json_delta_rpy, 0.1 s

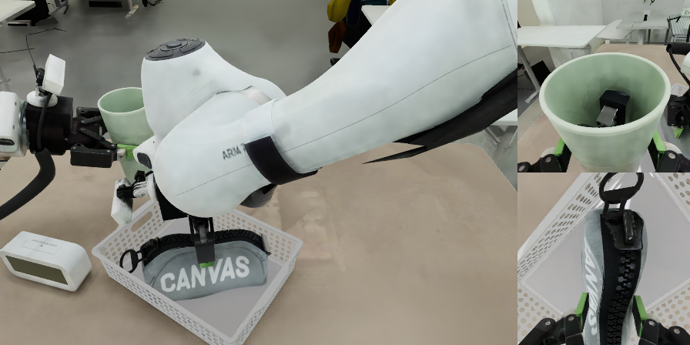R 346 94 70, 0 0 -100, 98 21 0, 52. L 485 213 196, 27 -92 -28, -96 -28 0, 78. Camera -62 14 569, 77 -1 -63, -1 -100 2

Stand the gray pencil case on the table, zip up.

{"right": {"position": {"x": -0.9, "y": -0.8, "z": 1.4}, "grip": 0.14}, "left": {"grip": 0.45}}
